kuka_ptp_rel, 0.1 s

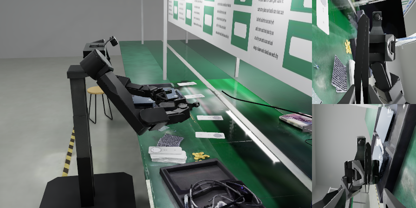R joints -40 26 56 -70 -130 16 55, 469 -13 163, 0 100 -2, 17 -2 -99, 39. L joints 14 -37 -36 94 118 -8 -33, 416 99 143, 43 -90 -5, -15 -12 98, 12. Camera 88 -1758 806, 13 93 -34, 99 -14 0

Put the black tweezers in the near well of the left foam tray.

R: PTP_REL {A1 0.69, A2 -0.07, A3 -2.81, A4 -1.23, A5 3.11, A6 -3.50, A7 -0.34}
R: GRIP(45.7)
L: PTP_REL {A1 -1.51, A2 -4.52, A3 1.19, A4 1.23, A5 0.13, A6 0.09, A7 -0.62}
L: GRIP(0.6)
